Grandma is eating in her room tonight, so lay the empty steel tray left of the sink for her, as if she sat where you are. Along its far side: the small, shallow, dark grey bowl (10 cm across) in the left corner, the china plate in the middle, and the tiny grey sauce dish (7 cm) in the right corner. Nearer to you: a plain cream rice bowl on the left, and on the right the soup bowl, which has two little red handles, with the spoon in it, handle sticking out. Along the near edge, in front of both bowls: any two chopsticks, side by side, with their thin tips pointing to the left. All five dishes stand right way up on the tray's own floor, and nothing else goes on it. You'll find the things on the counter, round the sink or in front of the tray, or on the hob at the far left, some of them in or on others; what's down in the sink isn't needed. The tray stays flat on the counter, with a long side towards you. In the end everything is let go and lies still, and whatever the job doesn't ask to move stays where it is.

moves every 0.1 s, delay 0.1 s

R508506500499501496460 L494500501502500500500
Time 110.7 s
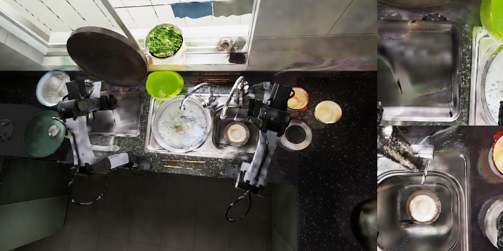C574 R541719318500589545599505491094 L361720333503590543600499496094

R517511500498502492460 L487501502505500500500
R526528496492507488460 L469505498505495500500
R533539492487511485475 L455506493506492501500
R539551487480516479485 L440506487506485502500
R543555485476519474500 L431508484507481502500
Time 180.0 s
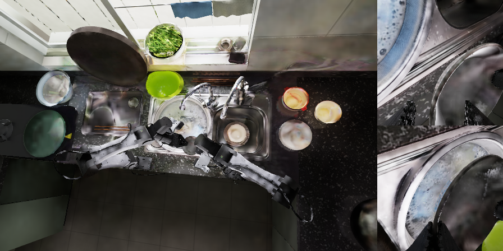C574 R467761281452585520418448524006 L447763285563576484571435474019

L500501500500500500481
L503498499499500499495
L503498499499501499495
L502498499499501499495
L502498499
L502498499
L502498499
L503498499
L502498499
L502498499
L502498499
L502498499
L502498499
R496496501500501502533 L502498499
R493493500500501503533 L502498499
R507493493497500499523 L502498499
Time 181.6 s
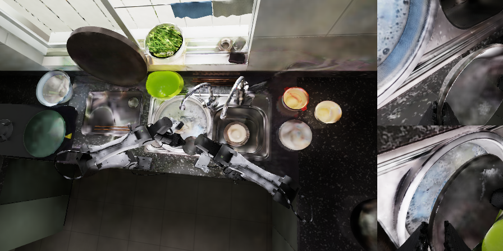C574 R467760281451585520419447524026 L446764285562577484572436474006

R523497483494498492500 L502495500
R537488480492503490500 L502494500
R548482479491507488500 L502494500
R564488488487522486500 L493483497500502498495
R577499497484536483500 L485472494499505498495
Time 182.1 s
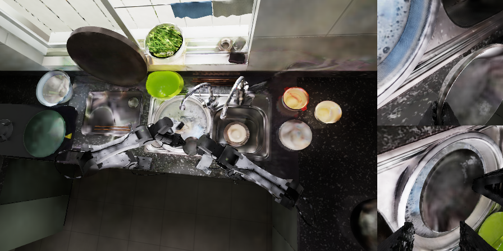C574 R471751279449584521421445528038 L447764285562577483573436475006

R584522501480547479500 L466477498497498500495
R584535500479551477500 L451482505497491501495
R578536499481553478500 L435492516498480502495
R575534498484554480500 L425505519496474505495
R571530496487554480500 L423511520495469505495
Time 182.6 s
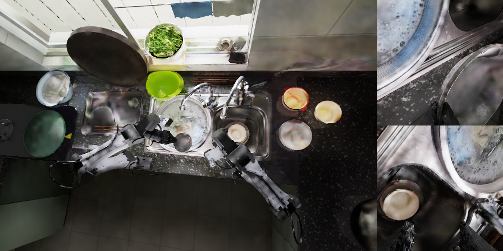C574 R494753285474592530448460576038 L433758289565575490574434484006

R570526496490556480500 L427509521495466504495
R567522495494556480500 L432508519495466502495
R567521494496556480500 L436508519495465502495
R567520494500556480500 L438509520495464502495
R566517494503556480500 L440509520495463502495
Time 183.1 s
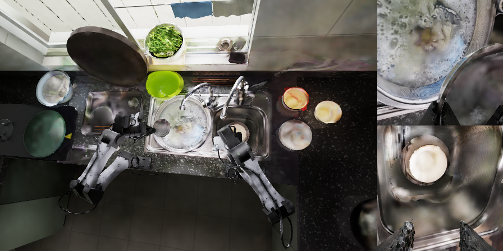C574 R513759290505594534504466594038 L406759303561576522572435525006

R563515496508555480500 L437506528498460502495
R561513498513554480500 L433504536502457503495
R561511498517551480500 L432503536502455503495
R562509497519550479500 L431502536502455503495
R563507497521547478500 L429496537502455502495
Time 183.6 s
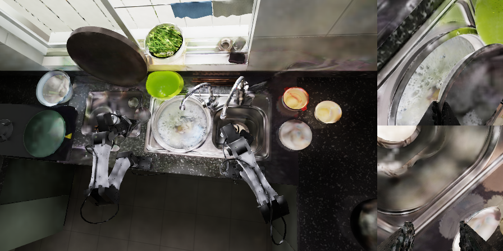C574 R531765291540586531554451568038 L383759316539577551549436559006

R563507496522544477500 L426492538503454501495
R561509496520537477500 L424490538504454501495
R559510497518532477500 L422485539506453502495
R546514500510518485500 L419484539506453503495
R534517503503507492500 L417485538505452503495
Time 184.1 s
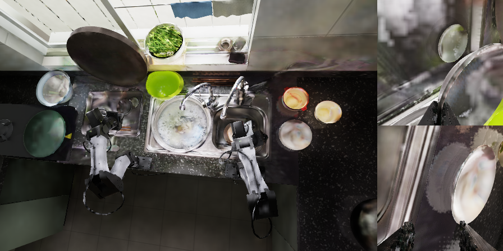C574 R550771291568571521568429520038 L360763329511580560510440579006

R526514502498500495500 L414489536504451503495
R521511501497498495500 L412491534504451503495
R515509496495497495500 L410491533504452504495
R511509492493498496500 L408490533503454505495
R511503488492500493500 L411492533504459506495
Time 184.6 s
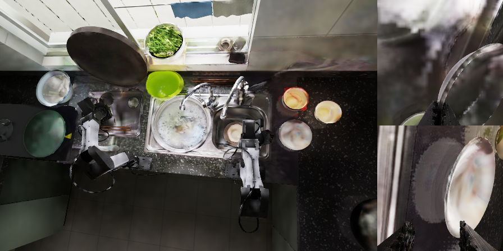C574 R559776294571568521567427512038 L334767344482583553467444576006

R513498485492502490500 L414494531505463506495
R511499483491502491500 L437506519504474506495
R510500482491502491500 L458517509503482506495
R509501482491502493500 L477518500502489505495
R508501483491502493500 L484516495500492505495
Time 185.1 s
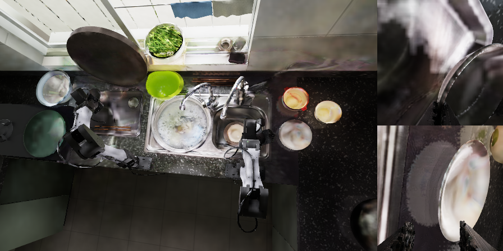C574 R560776294572566522565425512038 L314773356467582546446443563006

R507501483491502493500 L487511492499493504495
R507501483491502493500 L487505492499493504495
R507501483491502494500 L487501492500493504495
R507502483491502494500 L488500491499493504495
R507502483491502494500 L488501490499493504495
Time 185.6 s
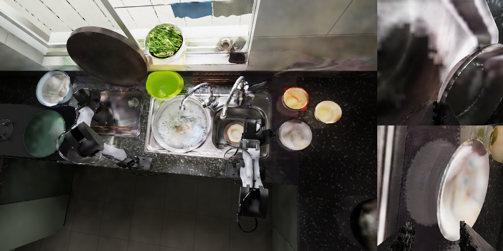C574 R561776294573565522565425512038 L313776357466582547446442561006

R507502484491502494500 L488501490498494504495
R507502483491502494500 L489501490498494503495
R507502483491502494500 L489501490498494503495
R507502483491502494500 L489501490498494503495
R507502484491502494500 L489501490498494503495
R507502483491502494500 L489501490498494503495
R506502484492502495500 L489501490498494503495
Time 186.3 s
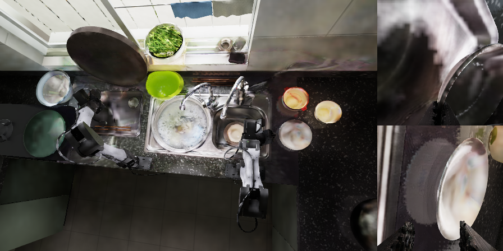C574 R561775294573565521564424512038 L313777357466581547446442561006

R505502485492502495500 L490501491498494503495
R505502485492502495500 L493501493499496502495
R505502486492502495500 L496500496500497502495
R504503486492501496500 L498500498
R504503486493501496500 L498499499
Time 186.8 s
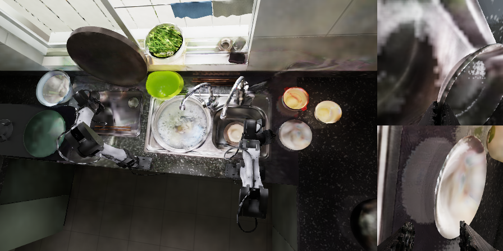C574 R561775294574564521563423512038 L310777355462582544444442560006

R504503486492501496500 L498497500
R504503486493501496500 L499497500
R504503487493501496500 L499498500
R504502487493501496500 L499498500
R504502487493501496500 L499498500
R504502487493501496500 L499498500
R504502487493501496500 L499498500
R504502487493501496500 L499498500
R504502487493501496500 L500498500
R503502488494501497500
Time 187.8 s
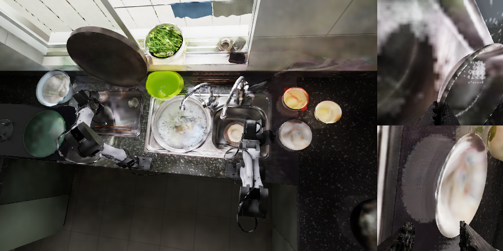C574 R562776293575564520562423513038 L310777355461581544444442559006

R502501490495501498500
R502501493496501499500
R501501494497501499500 L500498500
R501501495497501499500 L500498500
R501501495497501499500
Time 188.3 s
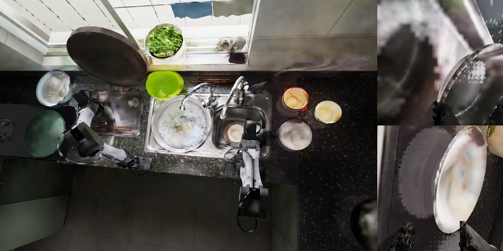C574 R562776291576563518561422514038 L310778354461581543444442559006

R500501495497500500500 L500498501
R500502495497500500500 L500498500
R500502495497500500500 L500498501
R500502496 L500498501
R500502495 L500498500
R500502495 L500498500
R500502496 L500498501
R500502496 L500498501
R503504503499498501508 L499501502
R506507510501496502508 L499505503501501501495
R510510512502496502505 L499510502
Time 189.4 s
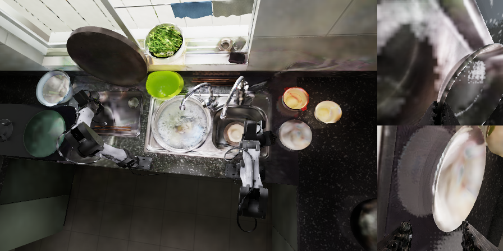C574 R563776291577562516560422516043 L310777355461581544444441558006

R511510515503496502500 L500515501
R511510515503496502500 L500517501
R511510515504496502500 L500517502
R509510514504496502500 L499515501
R508508514504496502500 L499513501
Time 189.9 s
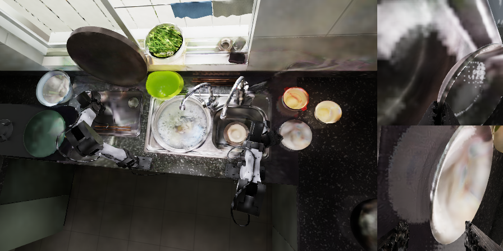C574 R569780291576563515561422516046 L310781354460580544444440558006

R507506515504496501500 L500511501499501499495
R506506513504497501500 L500510500
R505506512504497502500 L500508500
R504505511504497502500 L500507500
R504505507502499501500 L500507500
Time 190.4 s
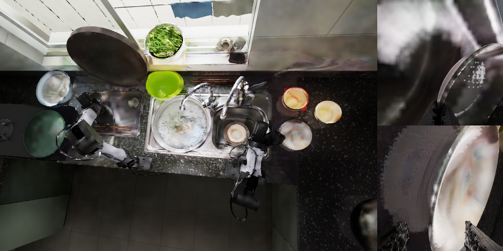C574 R572783292576563515561422516046 L310783355460580545444440558006

R503505502500499501500 L500507500
R501504502 L501507499
R500502503 L500507499
R499501506 L501507499
R499501506 L501507500
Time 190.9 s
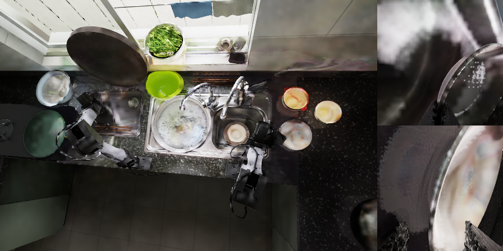C574 R573784291577563513561422517046 L310783355460580545445440558006

R499501506 L501507500
R499501506 L501507499
R499501506 L501507499
R499501505 L501507500
R499501505 L501507500
R499501503 L500507500
R499501502 L500507500
R499501502 L501507500
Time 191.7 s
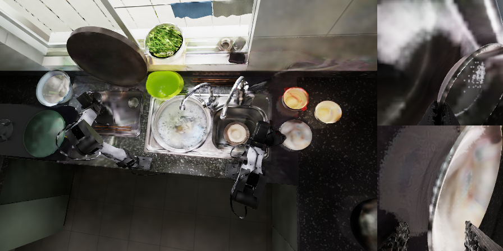C574 R573784292576563515561422517046 L310783355460580545444440558006

R500501502 L501507500
R500501502 L500507500
R499501502 L500506500
L501507500
L501507500
L501507500
L501507500
L500507500
L501506500
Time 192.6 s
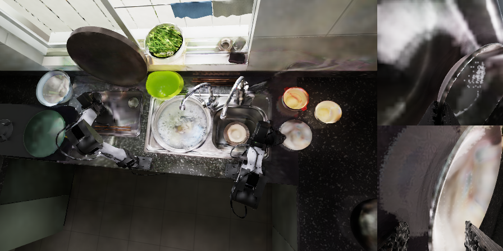C574 R573784292576563515561422517046 L310784355460580544444440558005

L500503500
hold
hold
R500501500501501500460 L499499502499501500533
R499502500500501500460 L498498503499501500533
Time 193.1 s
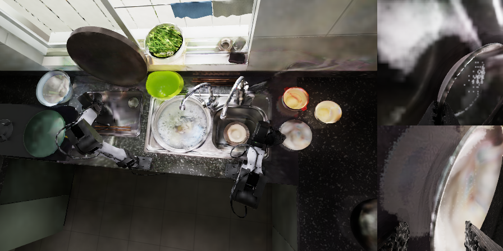C574 R573784292576563515561423517035 L310785354461581544444441558010

R499502500501501500475 L504488495497501498523
R499502499501501499495 L511477487494502497500
R499501498500501499495 L523460485494511496500
R499501498500501499495 L533440487495519496500
R501491499500502498495 L557444478493533494500
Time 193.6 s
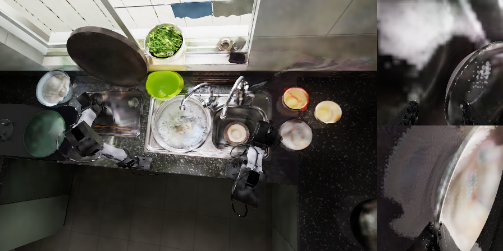C574 R573784292576563515561423516005 L313781351464584541445445563038

R503480499499503497495 L579461466488544491500
R501470498498501498495 L593479456485552489500
R500461497497500499495 L600489454484557488500
R493447499499493499495 L595486457486559489500
R485441498498487499495 L589478462490560490500
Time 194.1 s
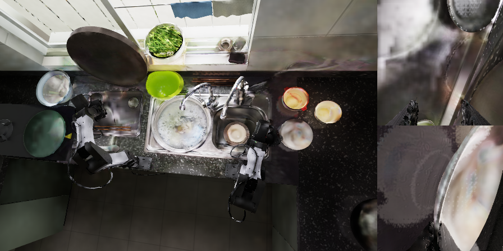C574 R572777292575564516562424518005 L337763339492588546486453587038

R473441496497482498495 L584475463494561490500
R464445495496479498495 L581470465497561490500
R459449493496479496495 L580470463500560489500
R460449489498481494495 L580471462501560487500
R461452490500481493495 L578472461501558485500
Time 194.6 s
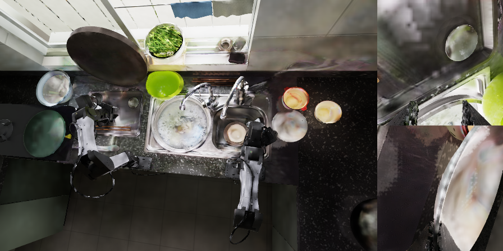C574 R559758296567563539554422532005 L358757329524590535539458582038

R464453491502481493495 L576473461501558483500
R467459491504482494495 L575472461502556482500
R469463492505482495495 L574472461502555480500
R471468492506482496495 L574471460503552478500
R472470493506483496495 L573469460504550477500
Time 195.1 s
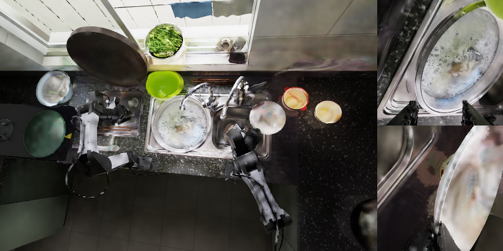C574 R537746298547562563536421550005 L381752320552585511577448538038

R471474494507482497495 L575468461504548475500
R469477495508481497495 L576467464505546474500
R467489494507479496495 L578467462503542472500
R465498493506477495495 L579467459500539472500
R455502491506474498495 L575474459497531476500
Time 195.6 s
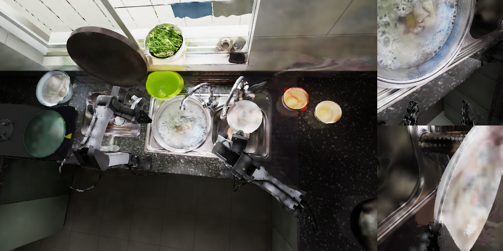C574 R517743296518561577514421559005 L407747310567571478570430484038

R446506490506471501495 L569481462496523480500
R442510485504469504495 L551487469497513485500
R438512480502468507495 L536493474496505489500
R439511474501467506495 L521497478494501493500
R440508471502468506495 L513494479494500494500
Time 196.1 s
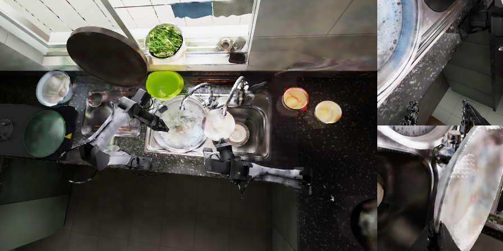C574 R494751288481562576485422561005 L428747300568562461551422465038

R445501465503471506495 L507496485494500498500
R450496460504474506495 L502501489494500502500
R453484456503476508495 L500500489493500502500
R456475456501480509495 L500500488493501501500
R464478478501489509495 L500499487493501501500
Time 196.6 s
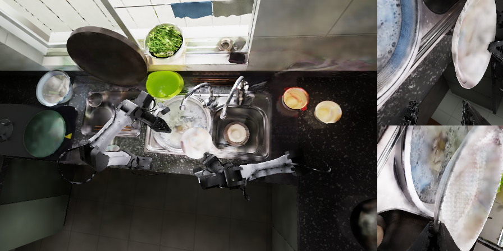C574 R474756271451564560459423549005 L430749299568562462552422465038

R467483496501495509495 L500499487493501501500
R477488509502501508495 L500498487493501501500
R485491512503502506495 L500498486493502501500
R495497509504501501495 L500498486493502501500
R503501508504501497495 L500498486493502501500
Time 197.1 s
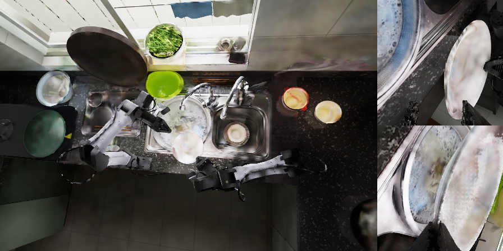C574 R466756268447564556457423547005 L430749299568563462552422465038

R504499506504501498495 L500498487493502500500
R503496506504501499495 L500497487493501500500
R503495506504501500495 L500497487493501500500
R503495506504501500495 L500497487493502500500
R503495506504502500495 L500497486493502500500
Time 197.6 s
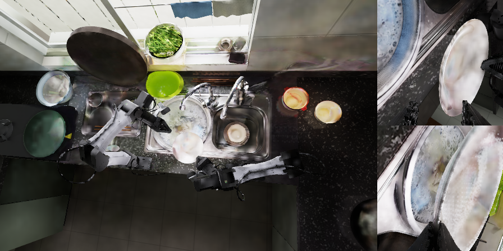C574 R466757269448565555455424546005 L430749299568563462552422465038

R503495506504502500495 L500497486493502500500
R503495506504502500495 L500497487493502500500
R503495506503502501495 L500497487493502500500
R503494506503502501495 L500497487493502500500
R503494506503502501495 L500497487493501500500
R503494506503502501495 L500497487494502500500
R503494506504502501495 L500497487493502500500
R503494506504502501495 L500497487493501500500
R502495506503502501495 L503497483493502498505
R502496505503501501495 L505498479492502497505
R502496504 L506501476491501497500
R501497503502501501495 L507502476492500496500
R500496503 L507501477493500495500
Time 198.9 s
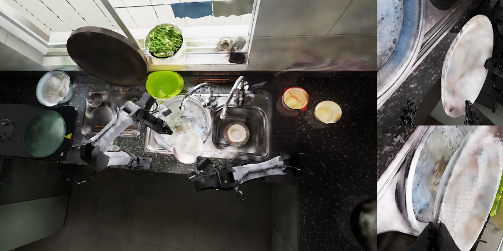C574 R466758269448565555454424546005 L431753297567563460553422467042

R500497502501501501495 L509499477493500494500
R499497501 L511498479494500495500
R499498501500501501495 L512498480494500496500
R499497501 L511496482495501496500
R499496501 L510496484496501497500
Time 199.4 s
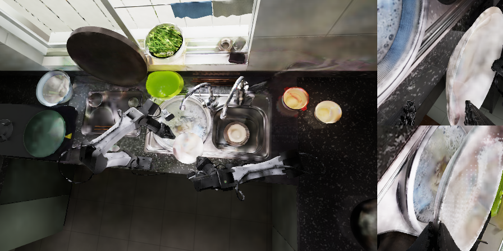C574 R466758268449566555453425546005 L433758292567562459554421470042

R499495502 L508496485496501498500
R499495502 L506497485497501498500
R499495503 L504497486497501499500
R499495503 L503498486
R499495503 L503496487
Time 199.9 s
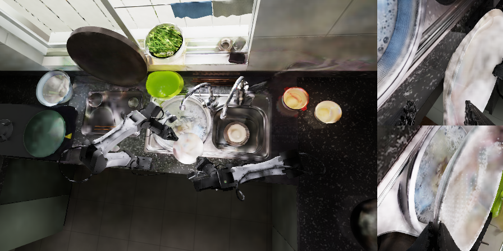C574 R466759268449566554453425546005 L436760291568561459553421470042

R499495503 L502497487497501500500
R499495503 L502494488496501499500
R499495503 L502492489495501498500
R499495503 L501492489495501498500
R499495503 L500493488495502498500
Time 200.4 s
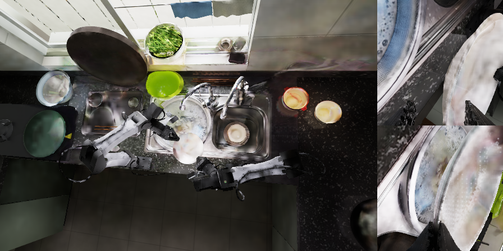C574 R466759268449566554453425547005 L437761291568562460554421470042

R499495503 L500493487495502499500
R499495502 L499493487495502499500
R499495502 L499493487495502499500
R499495502 L499493487495502499500
R499495502 L499493487495502499500
R499495502 L499493487495502499500
R499495502 L499493487495502499500
R499495502 L499493487495502499500
R499495501 L499493488495502498500
R499496501 L499494489495502498500
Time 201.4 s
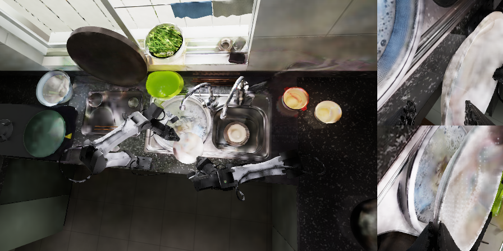C574 R466758269449566555453425546005 L438761290568561460553421470042

R499496501 L498495492496501499500
R499496500 L498497493497501500500
R499496500 L498497493497501500500
R499496500 L498497494497501500500
R499496500 L498498494497501500500
R499497500 L498497494
R499496500 L498497494
R499497500 L498497494
R499497500 L498497494
R499497500 L498497494
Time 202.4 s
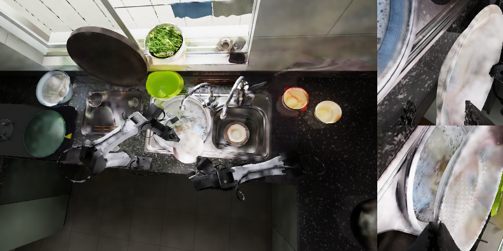C574 R466758269449566556453425546005 L438760289569560458552420471042

R499497500 L498498495
R499497500 L499498497
R499497500 L500499498
R499497500
R499497500
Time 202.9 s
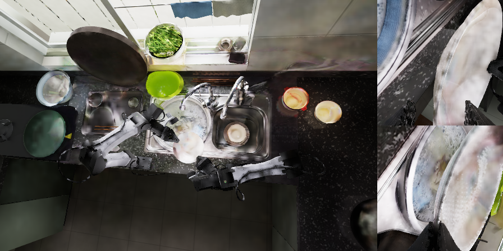C574 R466758269449565556454424546005 L438759288568559457552419472042

R499497499
R499497499
R499498499
R499498499
R499498499
R499498499 L500501500500500500460
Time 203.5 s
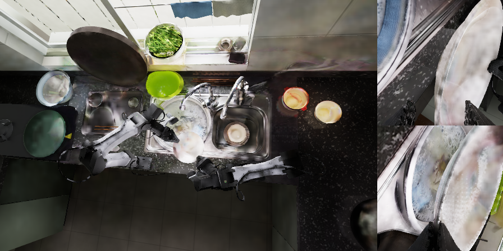C574 R466758269449565556454424547005 L438759288568559457552419472042

R499498499 L501501500500500500460
R499498499 L501501500500500500481
R498498499
R498498499
R498498499
R499498499
R499498499
R499498499
R499498499
R498498499
R499498499
R499499499
R499499499
hold
R503503501500499498531
R507507501500499495531
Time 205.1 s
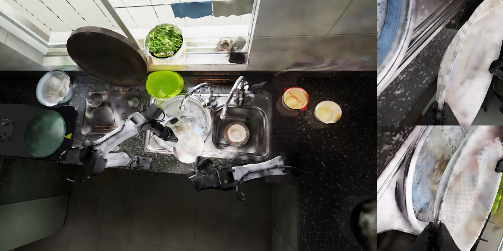C574 R466758269449565556455424547009 L437759288568559457553420473005

R511500500500501496522 L503494499500501496496
R516497498500503495500 L506487503500500493496
R524494494500503494500 L506487504500500493496
R530492492502503493500 L504490505501500494496
R535492496504503491500 L498484506502501495496
